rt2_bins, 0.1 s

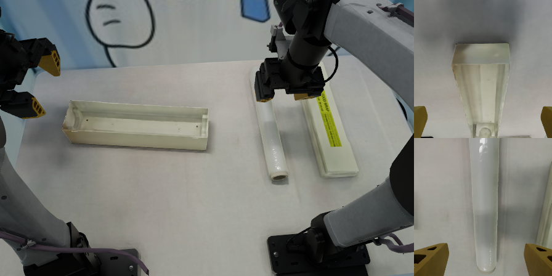R 297 -182 139, 9 0 -100, 0 -100 0, 62. L 337 298 139, -6 -26 -96, 99 -15 -2, 93. Camera -38 27 637, 44 -8 -89, -9 -99 4

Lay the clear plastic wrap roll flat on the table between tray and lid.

0 127 128 127 128 128 128 82 128 128 128 128 128 128 1
